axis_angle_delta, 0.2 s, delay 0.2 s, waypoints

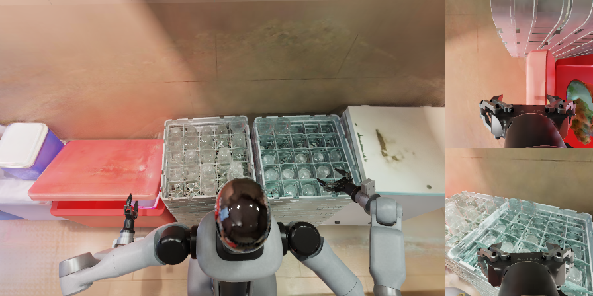R 299 -430 885, 74 34 -58, 42 -91 -1, 101. L 295 508 665, 100 -3 -2, -2 0 -100, 101. Camera -115 50 1942, 47 -1 -88, -4 -100 -1

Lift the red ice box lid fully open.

left position: 6.0 -0.2 8.0; rotation: 0.08 -1.00 -0.05 0.9; gripper: 10.1
